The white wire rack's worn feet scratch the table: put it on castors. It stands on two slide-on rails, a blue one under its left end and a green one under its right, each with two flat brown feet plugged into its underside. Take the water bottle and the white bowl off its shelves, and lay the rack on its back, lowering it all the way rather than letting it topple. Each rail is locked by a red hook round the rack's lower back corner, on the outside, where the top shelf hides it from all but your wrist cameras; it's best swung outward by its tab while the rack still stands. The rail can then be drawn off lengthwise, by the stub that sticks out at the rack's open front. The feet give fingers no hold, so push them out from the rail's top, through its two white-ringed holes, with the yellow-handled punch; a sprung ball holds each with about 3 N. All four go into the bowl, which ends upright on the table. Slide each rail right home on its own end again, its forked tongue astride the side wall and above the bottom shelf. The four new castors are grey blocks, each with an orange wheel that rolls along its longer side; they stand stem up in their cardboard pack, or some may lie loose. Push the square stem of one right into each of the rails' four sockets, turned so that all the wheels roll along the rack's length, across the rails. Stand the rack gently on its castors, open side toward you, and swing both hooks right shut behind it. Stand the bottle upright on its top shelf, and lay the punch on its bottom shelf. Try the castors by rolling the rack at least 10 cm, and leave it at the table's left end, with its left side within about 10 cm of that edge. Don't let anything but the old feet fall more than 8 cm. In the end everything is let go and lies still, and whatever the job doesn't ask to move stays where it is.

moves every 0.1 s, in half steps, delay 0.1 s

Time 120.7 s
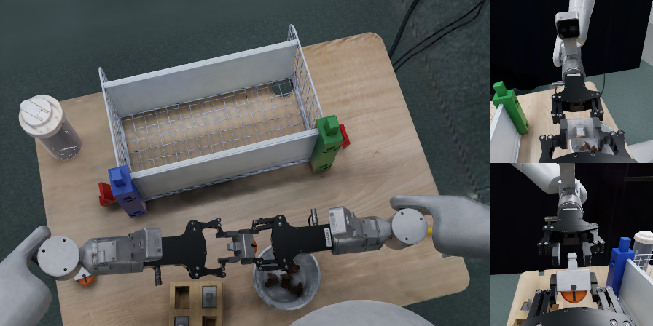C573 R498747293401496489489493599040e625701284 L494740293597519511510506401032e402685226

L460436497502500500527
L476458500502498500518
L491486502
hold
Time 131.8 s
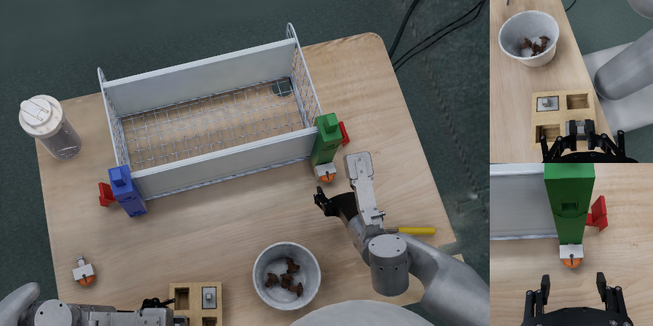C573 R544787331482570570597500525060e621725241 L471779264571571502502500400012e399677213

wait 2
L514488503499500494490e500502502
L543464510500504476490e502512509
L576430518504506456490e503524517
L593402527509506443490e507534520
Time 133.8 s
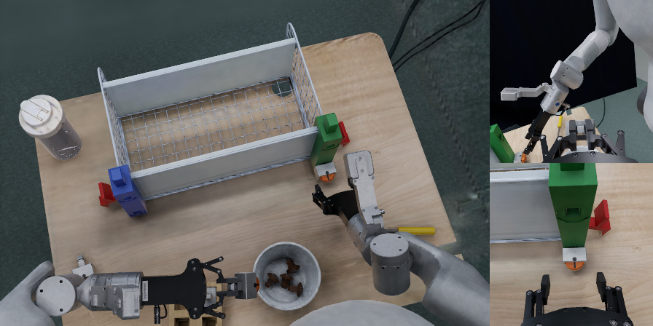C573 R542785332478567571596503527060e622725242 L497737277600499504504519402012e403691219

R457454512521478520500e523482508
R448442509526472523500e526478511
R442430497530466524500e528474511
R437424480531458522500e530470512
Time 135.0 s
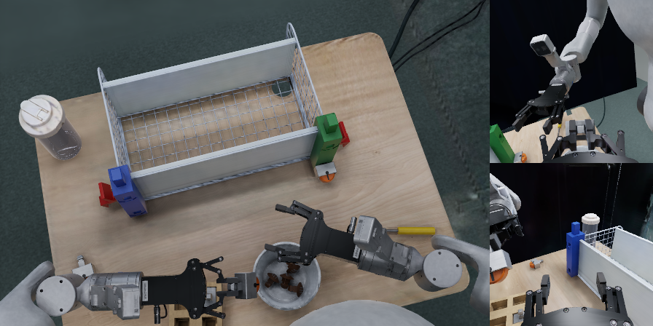C573 R510744298403503523523493597060e638707248 L497737277600499504504519402012e403691219

R513494405518460501500e513476506
R515498428514470499500e509482506
R512500459506482499500e506488503
R505498483502492500500e502496502
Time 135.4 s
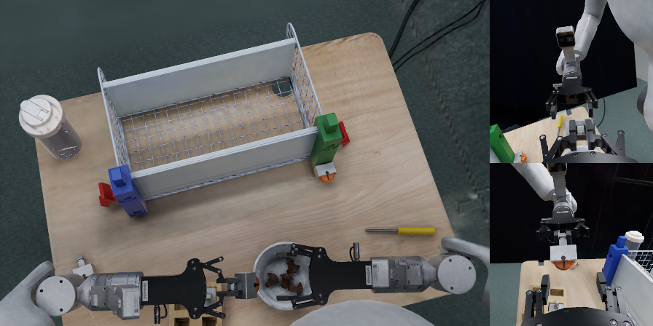C573 R512743280400501497497482598060e640703249 L497737277600499504504519402012e403691219

hold
hold
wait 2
R488500500
R478498500
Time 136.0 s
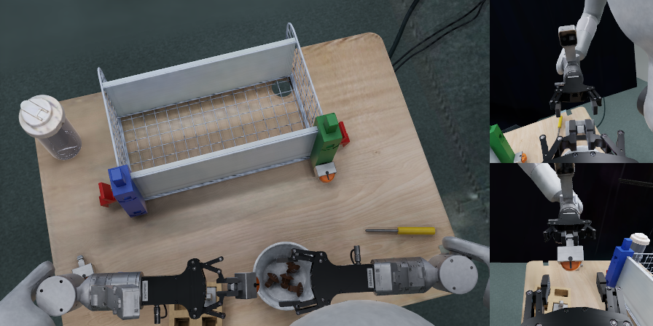C573 R512742279400501495495481598060e640703249 L497737277600499504504519402012e403691219

R474494499
R476494498
R478494498
R480494498
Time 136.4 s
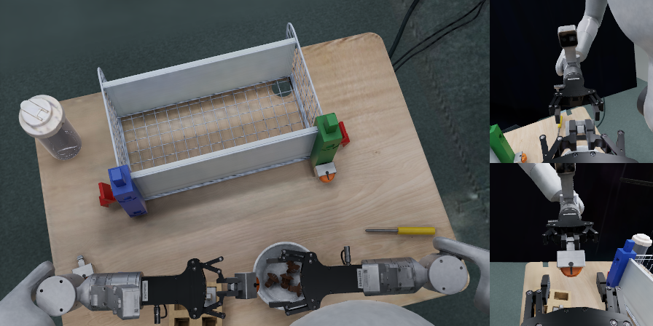C573 R509743278400502495495481598060e639706249 L497737277600499504504519402012e403691219

R484494499
R484496499
R484496499500502500500
R484496499
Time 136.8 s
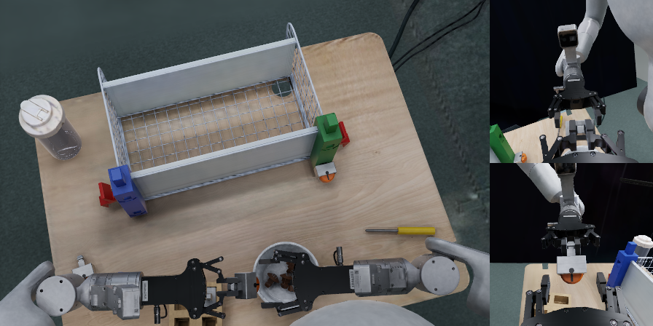C573 R505742278400502496495481598060e637708249 L497737277600499504504519402012e403691219

R486496497
R488496500
R488496500
R488496500
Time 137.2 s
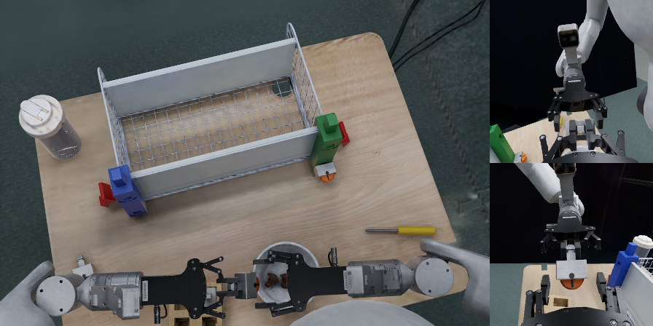C573 R503742278400502496496481598060e636710249 L497737277600499504504519402012e403691219

R490496500
R490496500
R488498498
R488498498
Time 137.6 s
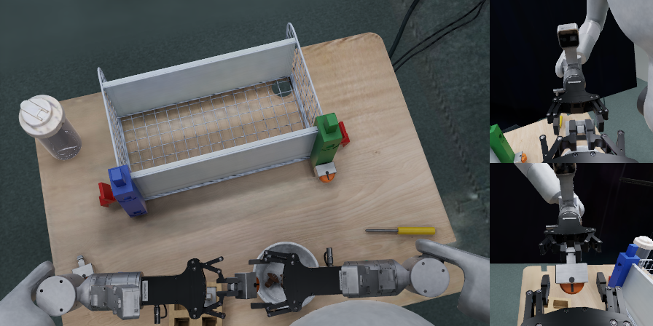C573 R501742278400502496496481598060e635711249 L497737277600499504504519402012e403691219

R490496500
R490498500
R488498500
R490498500
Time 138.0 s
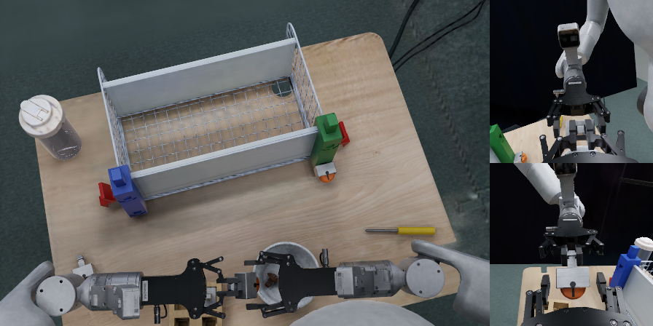C573 R499742278400502496496481598060e634713249 L497737277600499504504519402012e403691219

R496498501502500500460
R498500502500500500460
R498498502500500500460
R498498502500500500461
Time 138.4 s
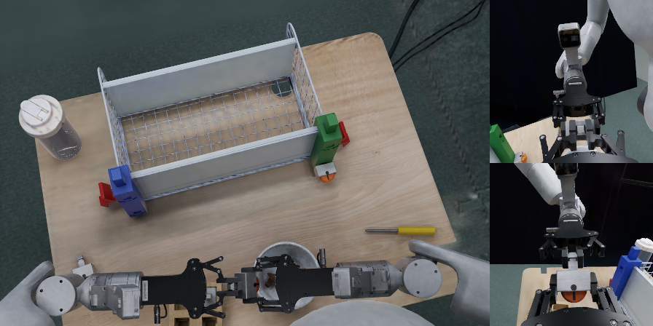C573 R499742278400502496495481598040e634713249 L496737277600499504504519402012e403691219

R498500502500500500461
R500500502500500500461
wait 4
L500500500500500500522
L500500500500500500522
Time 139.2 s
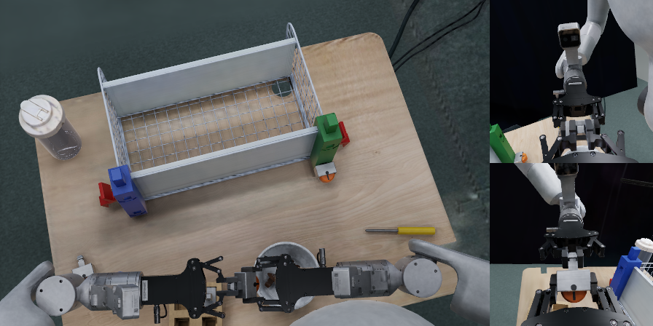C573 R499742278400502496495481598040e633713249 L496737277600499504505519402013e403691219

L500500500500500500518
L500500500500500500505
hold
hold
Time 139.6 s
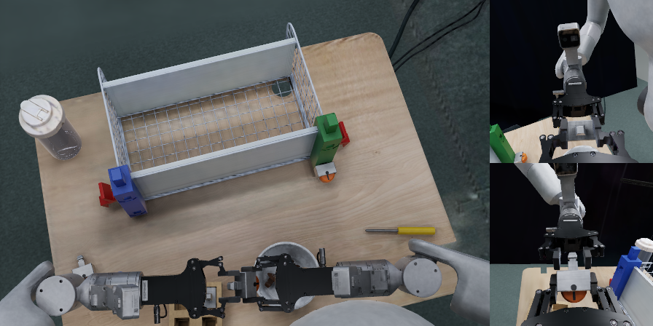C573 R499742278400502496495481598040e633713249 L496737277600499504505519402032e403691219

hold
L484486499
L468472496
L456454498500498502527
L456440498500498502527
L471462501502498502518
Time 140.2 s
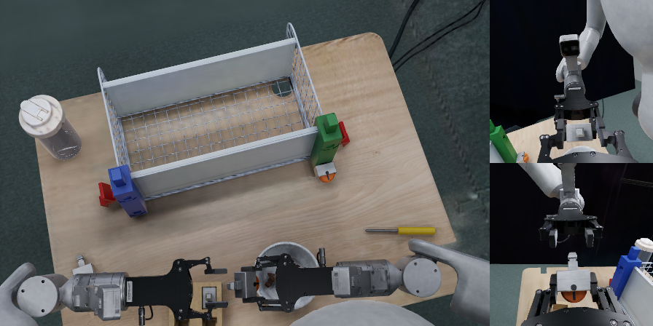C573 R499742278400502496495481598040e633713249 L490730276600498504504518402049e401686215

L489490502
hold
hold
R497498508498504500490e498502498
R492496533494514499490e495506495
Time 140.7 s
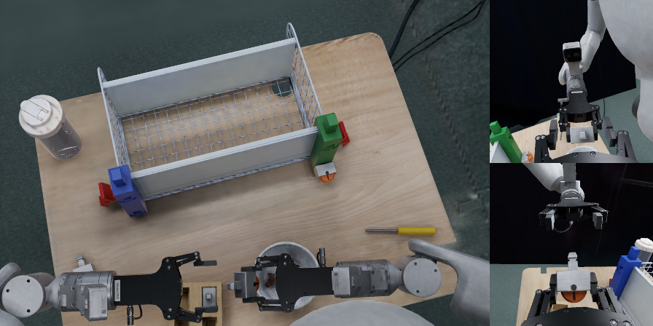C573 R498742278400502496496481598040e633714249 L488726276600499504505519402059e400683213

R488492567488528500490e492512490
R491494596482540499490e486518485
R499500616478550496490e481524480
R513508628475556493490e476526475
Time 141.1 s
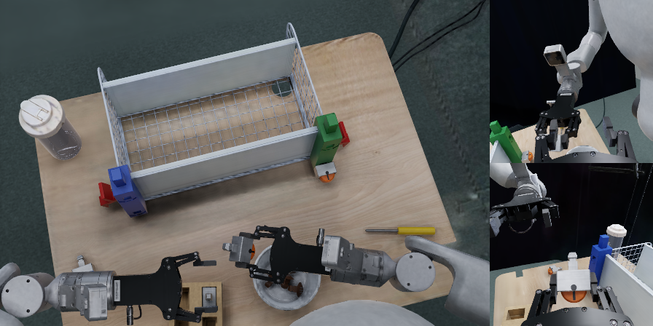C573 R497742291401504515514489598040e632716247 L488726276600499505505519402059e400683213

R531520630469562490490e472530473
R551534623468564488490e469530470
R568546606466562484490e467530468
R584556587465560479490e465528467
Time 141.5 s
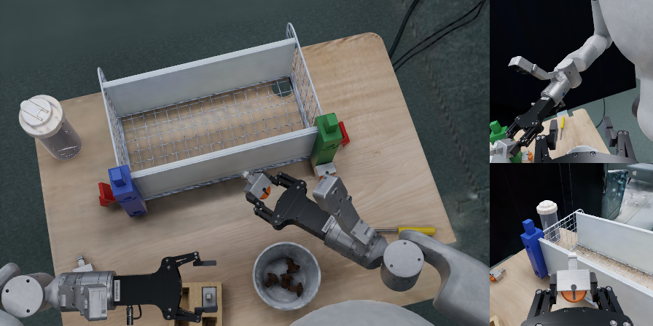C573 R506749322422523558561507579040e625722241 L488727276600499505505519402059e400683213

R593558560465554479490e464526465
R595560534466548477490e464524465
R597558516468544476490e465522467
R587548500472536477490e467518470
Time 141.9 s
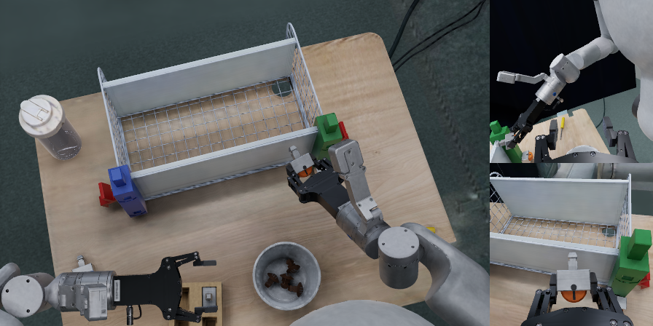C573 R526762334455552573588510547040e619727235 L488727276600499505505519402059e400683213

R577540488475526479490e472514473
R562530483479520482490e478510478
R548520484486514487490e482508485
R526508493493508493490e490504490
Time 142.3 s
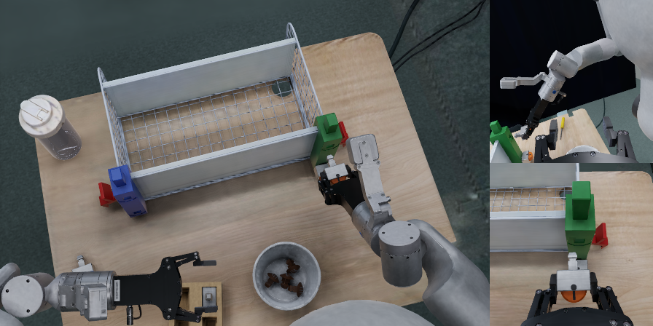C573 R542770332478569569596502529040e613730230 L488727276600499505505519402059e400683213

R511504496497504495490e495502495
hold
hold
hold
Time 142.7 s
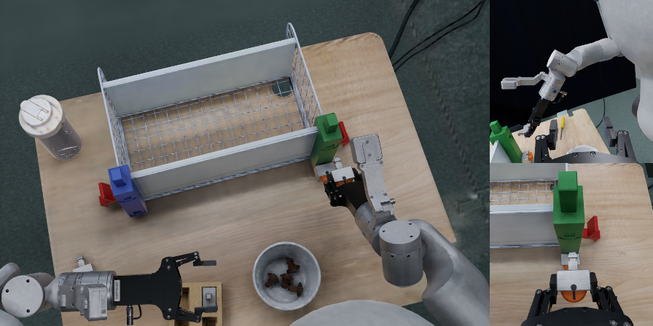C573 R544771331481571568596500526040e612731229 L488727276600499505505519402059e400683213

hold
R496498509500500500508
R493498517
R492498521498502502500
R492500519
R494498521
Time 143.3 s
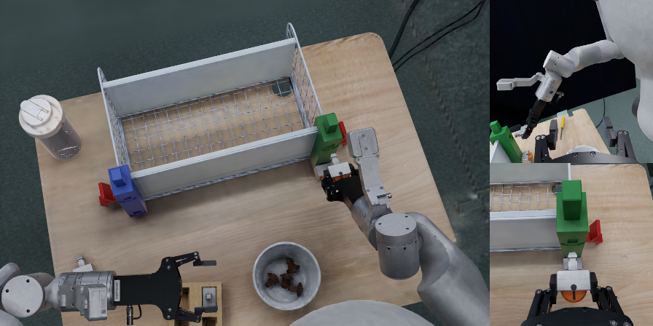C573 R542771334481572567597501526040e610732232 L488727276600499505505519402059e400683213

R497500514
R498500512
R500502512
R499502514e506500521
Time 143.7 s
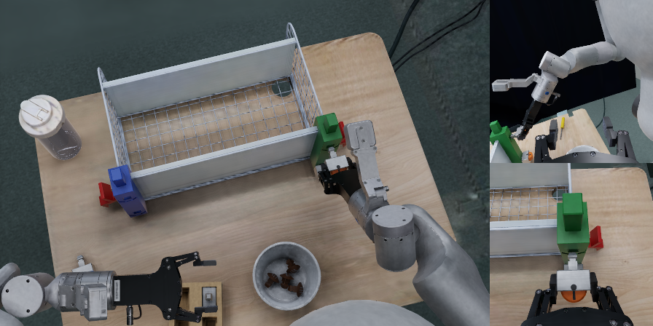C573 R542771337481572567597501526040e608733234 L488727276600499505505519402059e400683213

R498502512e506498523
R502500513
R500500510
R500500510
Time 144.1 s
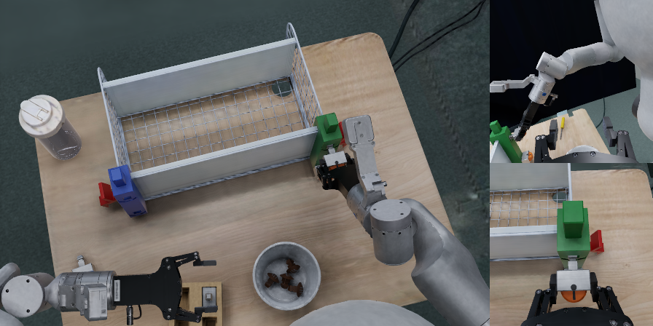C573 R541771339481572567597501526040e608733237 L488727276600499505505519402059e400683213

R500500512
R498500512
R496500509
R496500509e505498517
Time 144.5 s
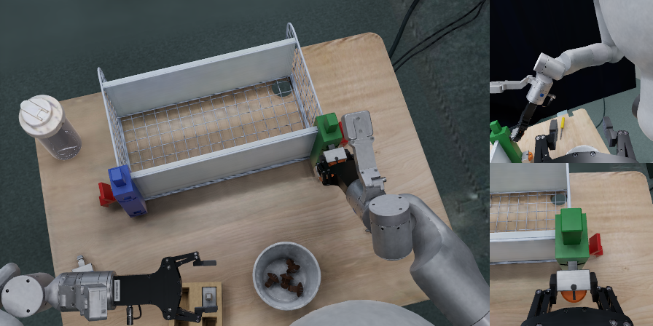C573 R541771341482572567597501525040e608733239 L488727276600499505505519402059e400683213

R496500509e507498520
R500500510
R500500510
R500500510
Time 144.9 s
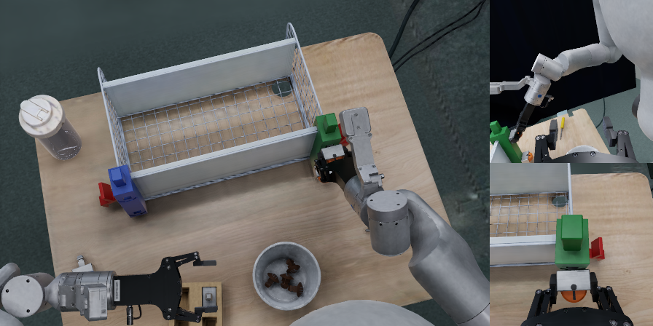C573 R540771342481572567597501526040e608733241 L488727276600499505505519402059e400683213

R501500508
R499500504
hold
hold
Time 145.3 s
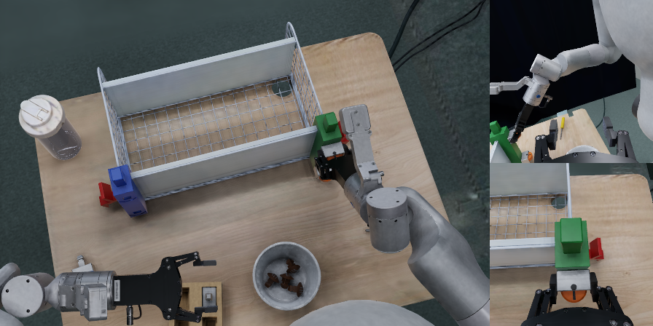C573 R540771343482572567597501526040e608733242 L488727276600499505505519402059e400683213

hold
R500500502500500500514
R500500502500500500514
R500500500498500500510
hold
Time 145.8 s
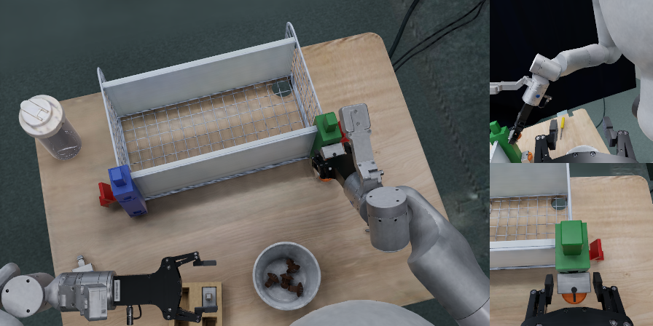C573 R540771343481572567597501526052e608734242 L488727276600499505505519402059e400683213

hold
hold
R504502501
R508486479
R512472459
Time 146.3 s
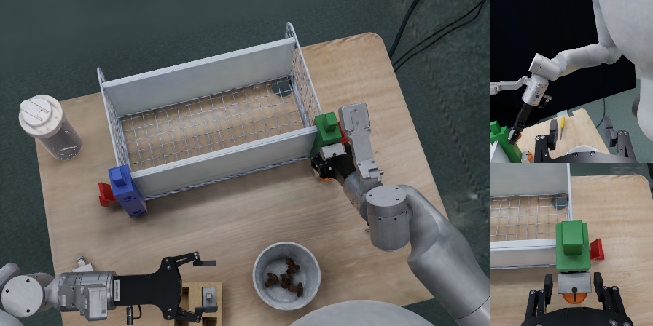C573 R540770343481572567597501526054e608734242 L488727276600499505505519402059e400683213

R513462452500500500507
R515462454500500500507
R511462461500498500505e525486484
R508462467e523488494
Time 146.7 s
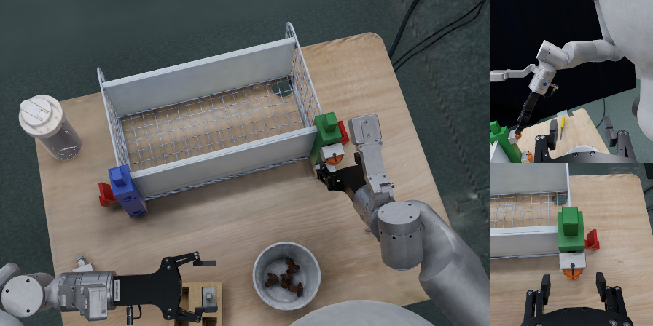C573 R542762334481572567597502525060e610732236 L488727276600499505505519402059e400683213

R507476485
R501492494
hold
hold
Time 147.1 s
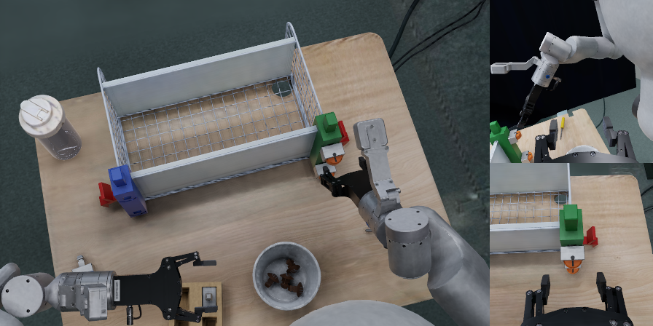C573 R543758332481572567597501526060e612731235 L488727276600499505505519402059e400683212

hold
L482534509484486499500e501504494
L434618518451458503500e501508482
L388694500427440511500e503510470
L397676475439450513500e503508474
L450586475470478507500e502504488
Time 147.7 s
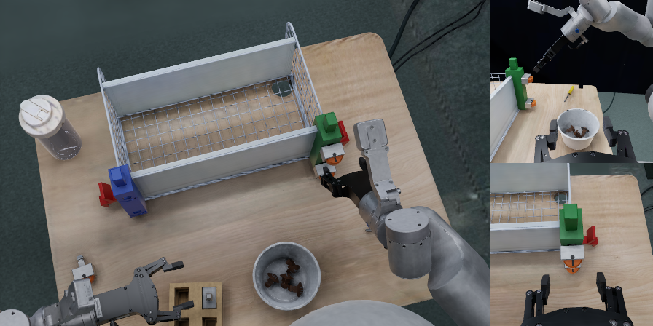C573 R543758331481572567597501526060e612731235 L473751278594510533534487407059e401685209

L490520490494496501500
hold
hold
hold
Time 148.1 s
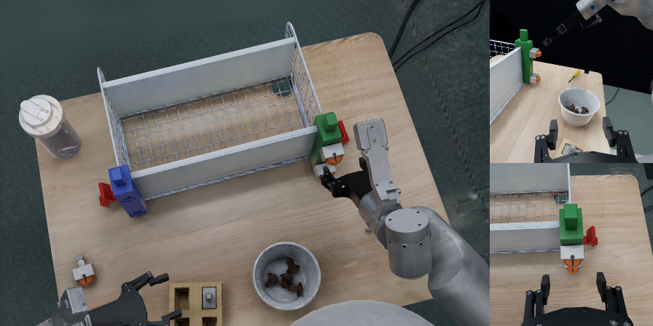C573 R543758331481572567597501526060e612731235 L469758276592514537540481410059e401685208

R490500500500498500500e499502504
R458500498503488505500e497502516
R414498494504476509500e498502532
R379498484506464511500e497504550
R354494473508454512500e495502562
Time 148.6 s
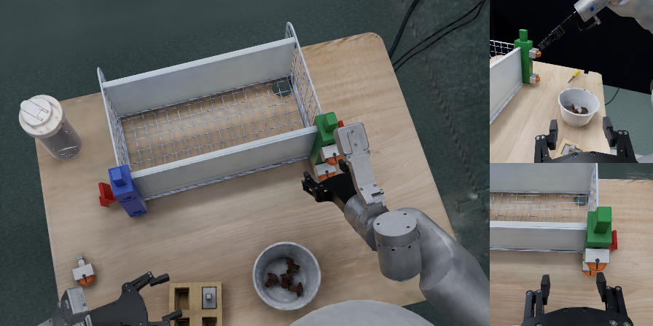C573 R534758330473571565594504535060e612731238 L469758276592514537539481410059e401685208

R344500453508446512500e495498572
R343506435510438510500e496492579
R357518415511434504500e497486583
R380532401510432500500e495482584
